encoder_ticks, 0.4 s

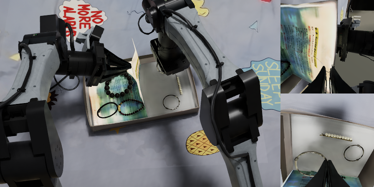R joints 21 137 129 -85 -1 91, 421 -32 332, -5 -1 -100, -94 -35 5, 3. L joints 4 113 86 -57 65 -10, 394 79 411, 11 -90 -42, 12 -41 91, 8. Camera 0 18 1122, 41 3 -91, -3 -100 -5
2290,3609,3515,1085,2038,3083,3,2098,3338,3029,1395,2786,1938,8

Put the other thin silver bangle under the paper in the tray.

2307,3617,3465,1140,2038,3161,0,2098,3338,3029,1395,2786,1938,3
